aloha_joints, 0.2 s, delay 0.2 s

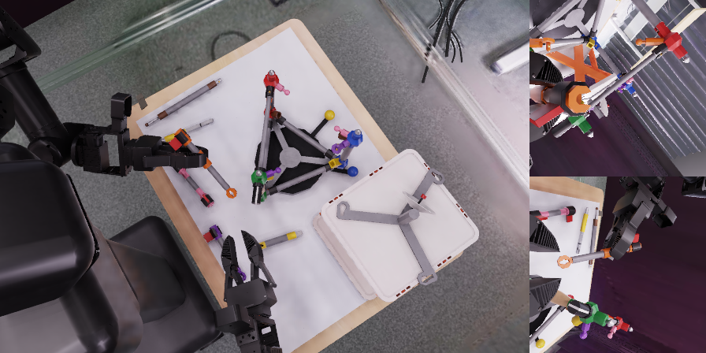R joints -31 -84 78 -129 -24 -23 7, 276 -83 213, 30 92 -25, 92 -21 32, 27. L joints -28 69 -109 -128 73 -62 3, 299 112 199, 80 -60 2, -39 -49 78, 19. Camera 270 -193 1102, 13 21 -97, 85 -53 0
[-0.486, 1.210, -1.896, -2.230, 1.275, -1.082, 0.047, 0.20, -0.549, -1.472, 1.363, -2.253, -0.413, -0.393, 0.118, 0.29]

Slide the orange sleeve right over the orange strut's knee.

[-0.434, 1.098, -1.802, -2.059, 1.444, -1.135, -0.105, 0.00, -0.549, -1.472, 1.363, -2.253, -0.413, -0.393, 0.118, 0.30]
